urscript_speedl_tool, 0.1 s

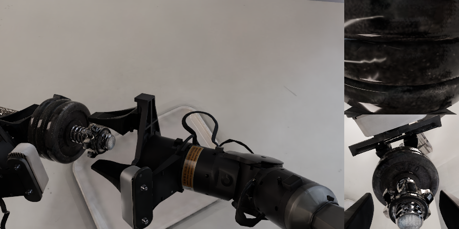R -100 472 214, -91 24 35, 3 -79 61, 68. L -209 508 271, 41 33 85, 9 91 -39, 23. Camera 647, 0 88 48, 100 0 0

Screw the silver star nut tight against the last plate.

speedl(in_tool([0.004, -0.001, 0.002, 0.00, -0.01, -2.12]), a=5) # right
rq_move(82) # right
speedl(in_tool([0.000, 0.000, 0.000, -0.03, 0.00, -0.02]), a=5) # left
rq_move(255) # left
